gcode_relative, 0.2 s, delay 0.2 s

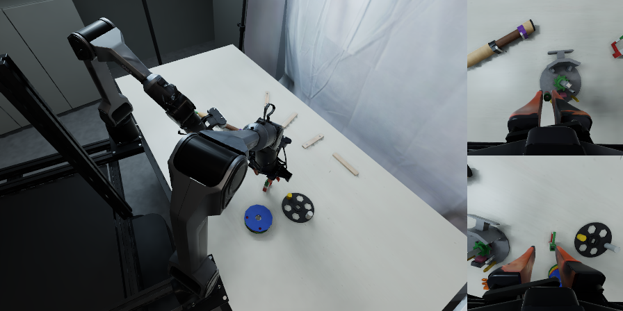R 316 -146 74, 14 4 -99, 36 -93 1, 34. L 221 34 78, 34 0 -94, -4 -100 -1, 13. Camera 14 -423 688, 33 51 -79, 84 -54 1

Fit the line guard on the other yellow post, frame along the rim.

T1 G91 G1 X1.8 Y-5.0 Z-1.2 A0.3 B0.1 C0.8 S34.3
T2 G91 G1 X-0.7 Y-2.8 Z-2.3 A0.0 B0.0 C0.0 S0.0
